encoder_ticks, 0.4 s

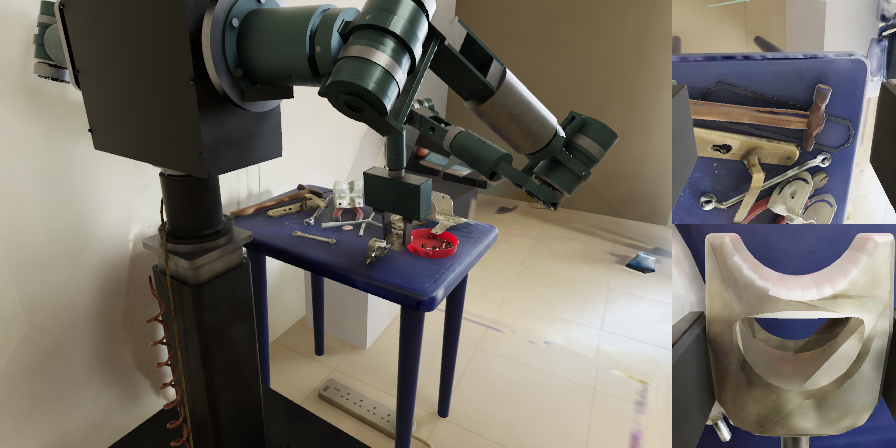R joints -44 60 29 -109 49 101 70, 372 -230 68, 11 -1 -99, -12 -99 0, 47. L joints 19 105 71 95 -140 138 -60, 461 405 360, 29 2 -96, 96 4 29, 49. Camera -451 -650 488, 75 54 -39, 58 -81 0
1550,2731,2377,812,2609,3202,2848,47,2267,3241,2852,3123,456,3622,1363,49

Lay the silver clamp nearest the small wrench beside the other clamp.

1540,2731,2354,833,2591,3170,2846,2,2267,3241,2852,3123,456,3622,1363,49
